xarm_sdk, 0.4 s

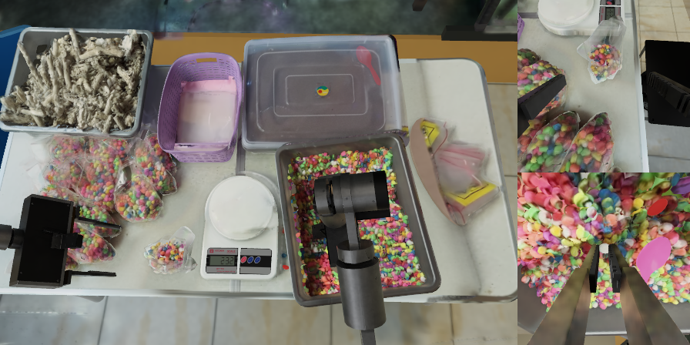R 440 -287 75, 3 -21 -98, 99 16 0, 10. L 378 191 113, 7 -65 -76, -99 -11 0, 91. Camera 239 -195 964, 35 11 -93, 8 -99 -8
right.set_servo_cartesian([440.2, -287.2, 74.8, -179.9, 12.3, 99.0])
right.set_gripper_position(88)
left.set_servo_cartesian([378.1, 190.8, 112.9, -179.7, -40.7, -84.1])
left.set_gripper_position(843)

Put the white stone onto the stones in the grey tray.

right.set_servo_cartesian([440.5, -287.2, 69.7, -179.8, 12.3, 99.3])
right.set_gripper_position(51)
left.set_servo_cartesian([378.0, 190.6, 112.9, -179.7, -40.8, -84.1])
left.set_gripper_position(850)
